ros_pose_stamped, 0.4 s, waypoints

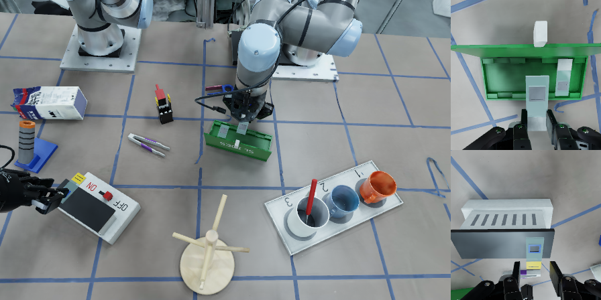R 622 -319 151, -43 27 -86, -52 -86 -1, 41. L 379 121 110, -20 6 -98, -30 -96 0, 25. Camera 881 -1 772, -51 8 -86, 2 100 8
right_pose: {position: {x: 0.6217, y: -0.3187, z: 0.1507}, orientation: {x: -0.930, y: 0.258, z: 0.250, w: 0.074}}
right_gripper: {position: 0.0408}
left_pose: {position: {x: 0.3792, y: 0.1210, z: 0.1105}, orientation: {x: -0.983, y: 0.149, z: 0.103, w: 0.017}}
left_gripper: {position: 0.0253}

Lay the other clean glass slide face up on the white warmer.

right_pose: {position: {x: 0.6220, y: -0.3188, z: 0.1513}, orientation: {x: -0.930, y: 0.258, z: 0.250, w: 0.074}}
right_gripper: {position: 0.0404}
left_pose: {position: {x: 0.3792, y: 0.1211, z: 0.1414}, orientation: {x: -0.984, y: 0.146, z: 0.105, w: 0.016}}
left_gripper: {position: 0.0003}
